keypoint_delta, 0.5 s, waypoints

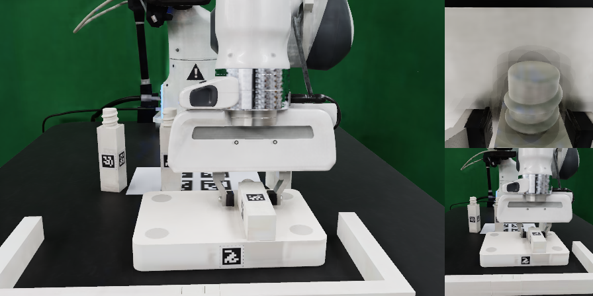R 37 216 528, 1 99 -14, 100 0 7, 42. Camera 261, 0 28 96, 100 -1 0

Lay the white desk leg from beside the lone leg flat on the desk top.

R491450496488500527497503527
